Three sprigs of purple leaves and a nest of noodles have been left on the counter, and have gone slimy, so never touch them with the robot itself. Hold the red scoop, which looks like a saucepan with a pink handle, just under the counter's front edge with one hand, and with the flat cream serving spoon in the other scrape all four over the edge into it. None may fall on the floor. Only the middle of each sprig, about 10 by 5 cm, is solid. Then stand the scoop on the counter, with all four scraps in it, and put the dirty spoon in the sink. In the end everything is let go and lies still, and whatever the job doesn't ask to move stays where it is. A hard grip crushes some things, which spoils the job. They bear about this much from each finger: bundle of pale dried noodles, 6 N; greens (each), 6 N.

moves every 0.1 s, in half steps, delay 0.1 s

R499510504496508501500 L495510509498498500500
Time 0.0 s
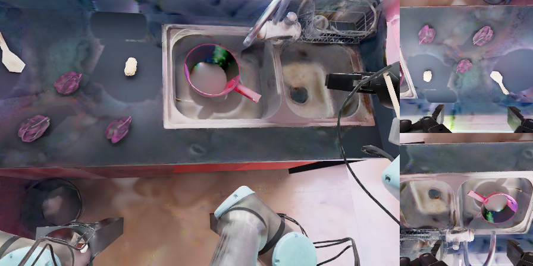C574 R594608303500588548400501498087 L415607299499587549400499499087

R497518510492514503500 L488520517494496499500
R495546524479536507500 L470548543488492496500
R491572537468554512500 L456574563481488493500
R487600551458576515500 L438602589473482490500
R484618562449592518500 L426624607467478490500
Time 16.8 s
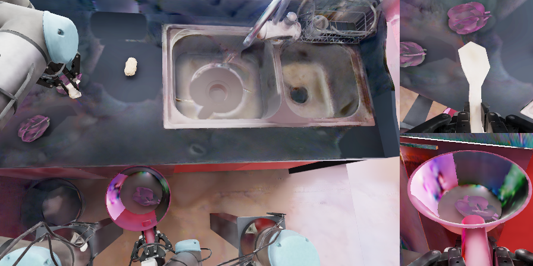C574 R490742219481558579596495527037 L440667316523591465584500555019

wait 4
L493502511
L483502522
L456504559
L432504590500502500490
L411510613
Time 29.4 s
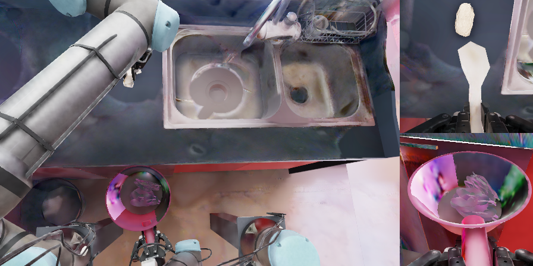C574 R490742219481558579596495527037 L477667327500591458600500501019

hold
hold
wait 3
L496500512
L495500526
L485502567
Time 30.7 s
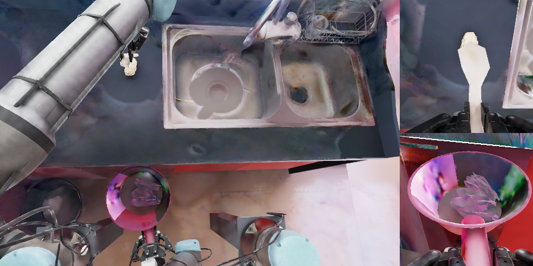C574 R490742219481558579596495527037 L473669347500591458600500501019

L474560589
L483578550
L493576505
L499568474
L503550448
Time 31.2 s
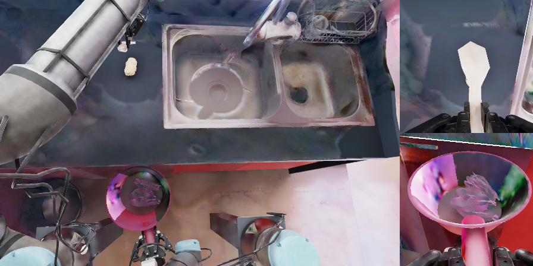C574 R490742219481558579596495527037 L470679356500591458600500500019

L505530434
L509512412
L509504396
L512500375
L513498356
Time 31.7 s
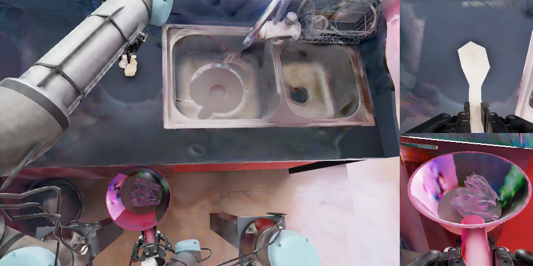C574 R490742219481558579596495527037 L471682342500591458600500500019

L514498345
L515498337
L514498332
L514498330
L514500330
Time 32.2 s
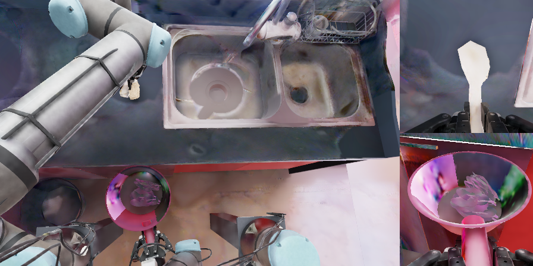C574 R490742219481558579596495527037 L473682318500591458600500500019

L514500330
L514500330
L514500330
L514500330
L512500330
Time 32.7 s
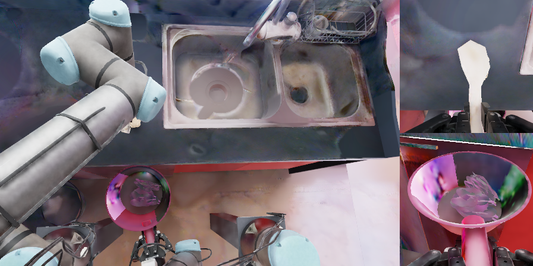C574 R490742219481558579596495527037 L475682295500591458600500500019

L512500330
L512500330
L512500330
L512500330
L511500334
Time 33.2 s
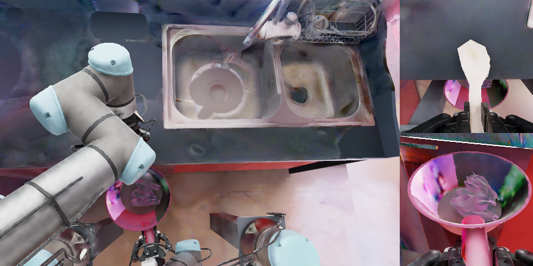C574 R490742219481558579596495527037 L477682270500591458600500500019

L511500338
L509488368
L507476398
L503446446
L500420484
